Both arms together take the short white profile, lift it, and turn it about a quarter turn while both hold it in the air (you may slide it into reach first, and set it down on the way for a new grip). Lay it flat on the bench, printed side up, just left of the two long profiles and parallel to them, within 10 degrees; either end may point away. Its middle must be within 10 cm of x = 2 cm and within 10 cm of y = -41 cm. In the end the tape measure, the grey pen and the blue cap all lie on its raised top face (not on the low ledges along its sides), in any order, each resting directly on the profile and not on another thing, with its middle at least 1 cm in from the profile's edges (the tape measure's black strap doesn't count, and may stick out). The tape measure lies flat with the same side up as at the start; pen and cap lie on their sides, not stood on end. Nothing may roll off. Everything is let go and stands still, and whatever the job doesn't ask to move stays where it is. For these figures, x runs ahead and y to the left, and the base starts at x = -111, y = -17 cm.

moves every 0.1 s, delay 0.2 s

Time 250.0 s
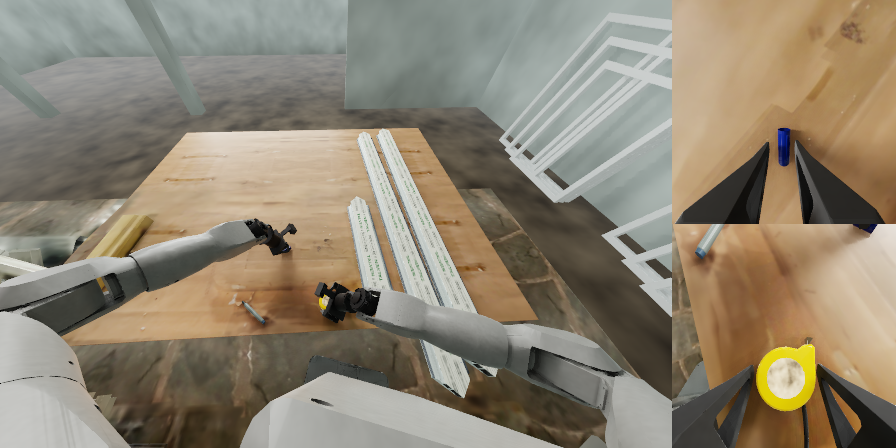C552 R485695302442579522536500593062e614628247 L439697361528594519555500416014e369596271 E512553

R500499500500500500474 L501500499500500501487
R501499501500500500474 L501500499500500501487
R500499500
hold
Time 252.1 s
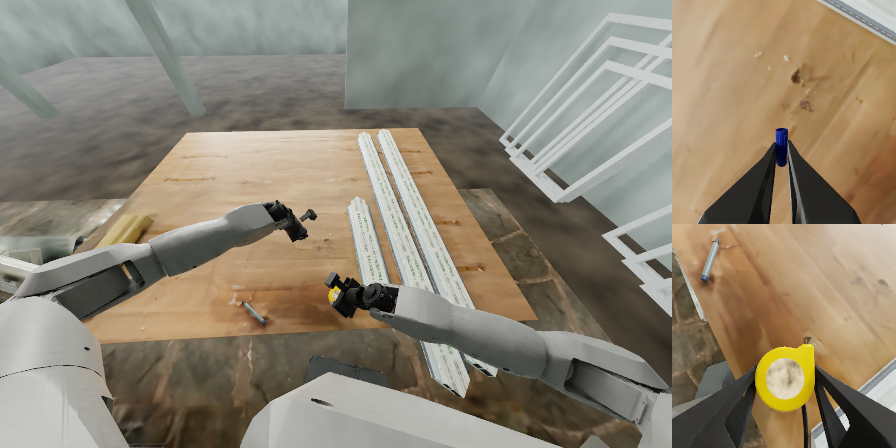C552 R498677306449579533553500585062e624623242 L464679367527595518554500416014e378599281 E512553

R522492503500509500490 L538491511
R523488509502509501490 L538493510
R523489510502509501490 L536490512
R523492506500509501490e514487494 L536486516
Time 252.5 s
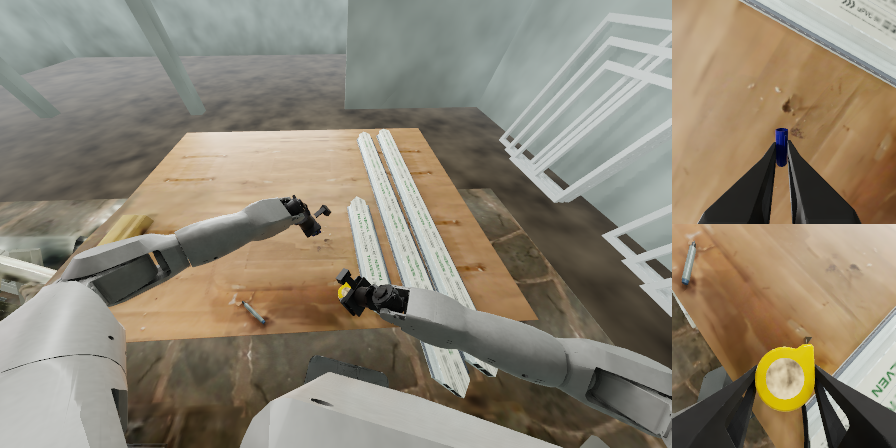C552 R507675307453580539564500577062e629620238 L478678370527595518555500416014e386600290 E512553

R521494502500509501490e514486495 L537487516
R522493504501509500490 L537488515
R524488512503510500490 L538491512
R523490510502510501490 L537492511
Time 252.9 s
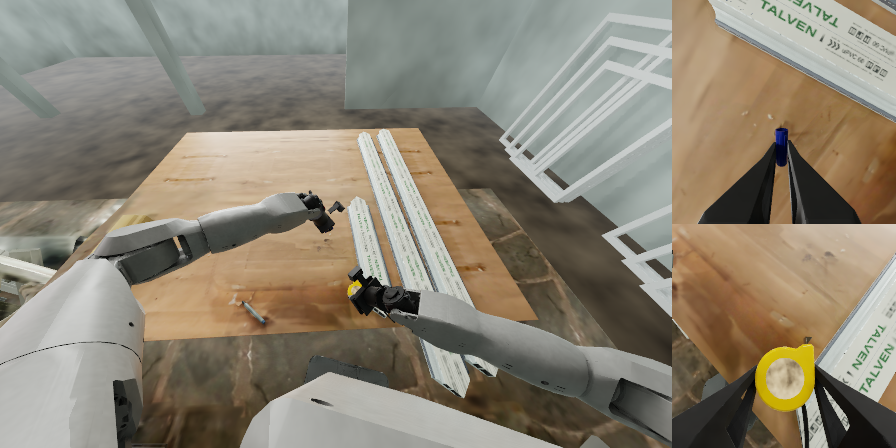C552 R515676307459580543573501568062e633618234 L492676376527594519555501416014e395598299 E512553

R522494505500509501490 L537494511
R522497502499509500490e510490493 L537493511
R522495505501510500490e510489494 L537494511
R522494507502509500490 L538495510
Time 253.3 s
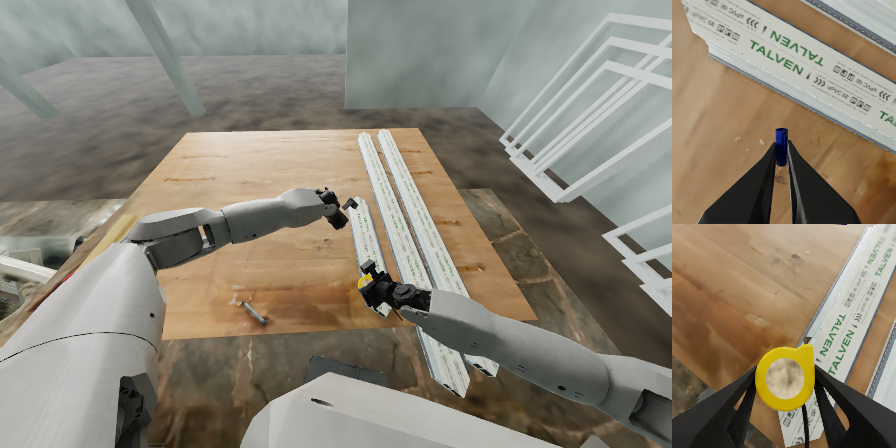C552 R525675311465580549582501557062e636616230 L506676379527594519555501416014e406597307 E512553

R523495509502509500490 L537497510
R523498508501510500490 L537499509e533490518
R519505505501508500490 L536503509e534488517
R513511502500505501490 L533500511
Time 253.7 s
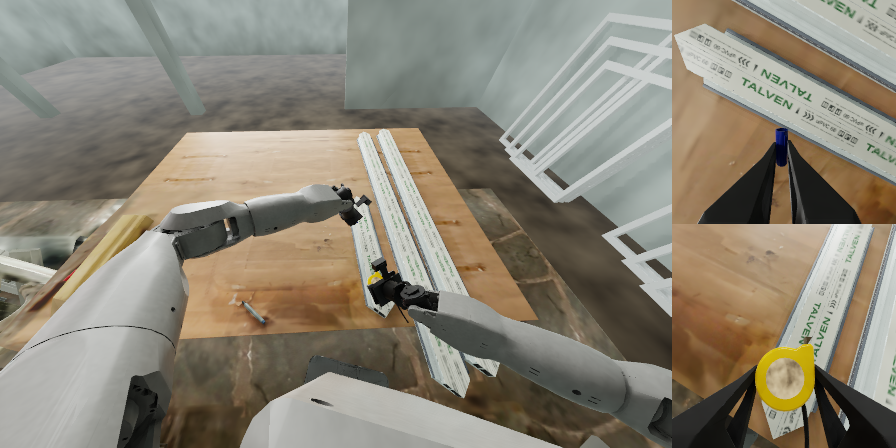C552 R534675314473579555589500545062e639614227 L521678383527595518555500416014e420597313 E512553

R508508502500503500490 L524495511
R505506501 L513505504
R502505501 L506511502e510496504
R500505502501501501490e497504495 L502514502e508496503
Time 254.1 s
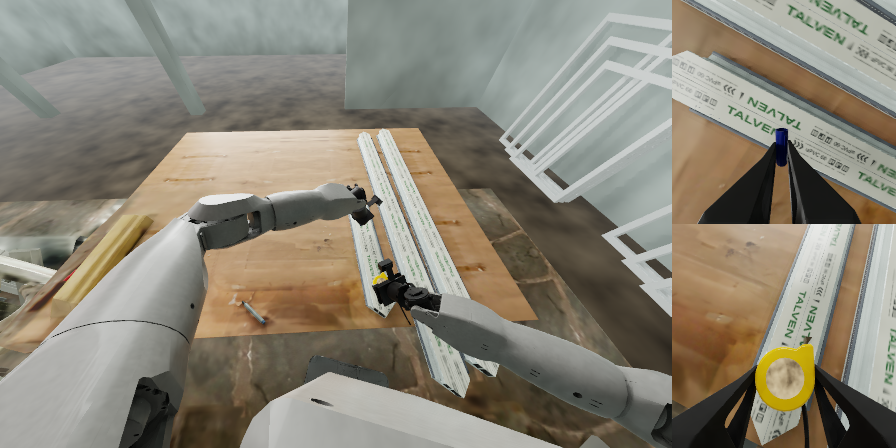C552 R538680315476580555591500541062e639615225 L530679386528594519554501416014e429596317 E512553

R499504501e497505495 L503510501
R499503500 L506503503
R498502501 L504503500
R498500502 L502504499
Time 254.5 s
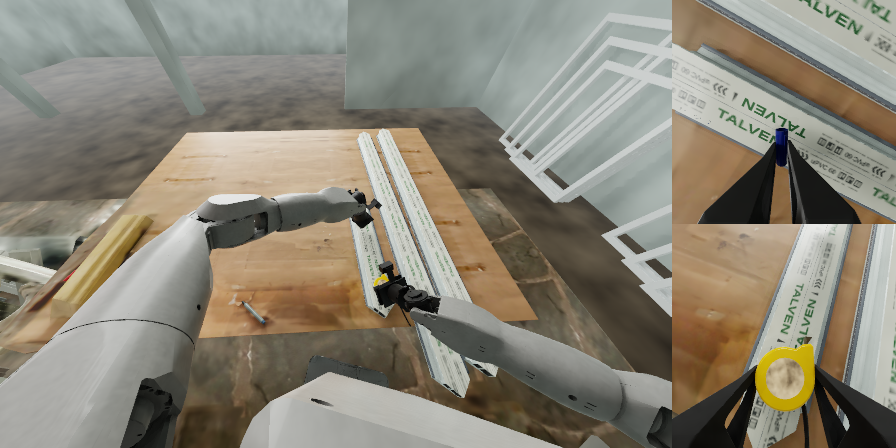C552 R539684314476580554592500540062e639616224 L530684386527594519555501417014e432596317 E512553

R497501502 L500505500
R497500502 L499505500
R498499502 L500504498
R498499501 L500503499
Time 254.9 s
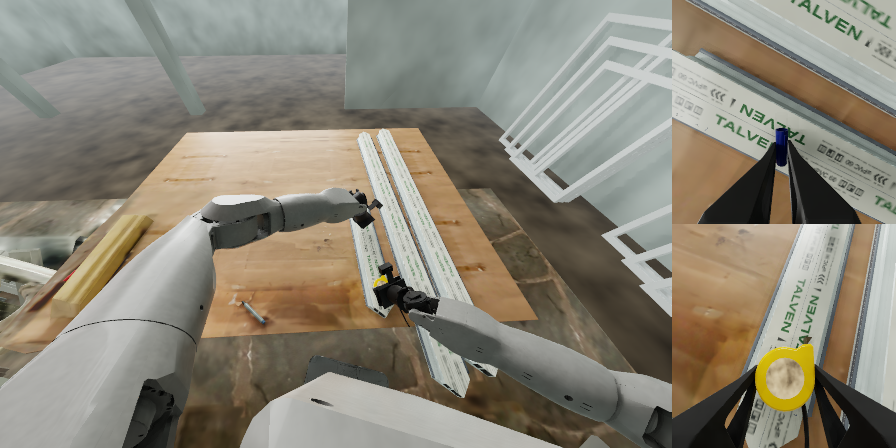C552 R539685315476580555592500540062e638617223 L531686387527594519555501417014e433597317 E512553

R498499501501500500527 L500502499500500499529
R498499500500500500527 L500500499500500499529
R498498500500500500522 L499499499499500500524
R498497500 L498498500499500500505
